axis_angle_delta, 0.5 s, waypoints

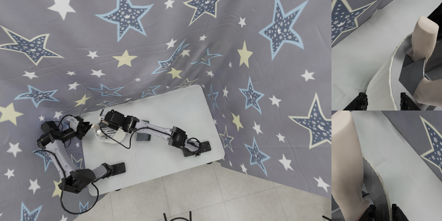R 309 201 203, 40 62 -68, 83 -56 -2, 14. L 296 317 238, 39 -66 -64, -75 -63 20, 26. Camera 46 -91 1163, 24 -6 -97, -24 -97 0

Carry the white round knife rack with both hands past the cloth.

right position: -0.3 0.0 -0.2; rotation: -0.83 0.28 0.47 0.8; gripper: 1.2
left position: -0.2 -0.2 2.2; rotation: 0.23 -0.97 0.10 3.9; gripper: 2.7
